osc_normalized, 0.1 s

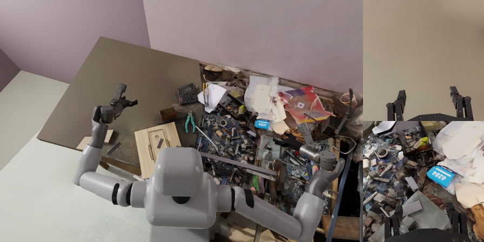R 360 -526 140, 69 42 -59, 50 -86 -3, 72. L 571 338 127, 78 -20 -59, -25 -97 0, 72. Camera -120 -5 1155, 48 2 -88, 5 -100 0

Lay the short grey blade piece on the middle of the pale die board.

[0.006, 0.010, -0.011, -0.011, 0.005, 0.025, -1.00, -0.001, -0.004, 0.000, 0.016, 0.007, -0.013, -1.00]
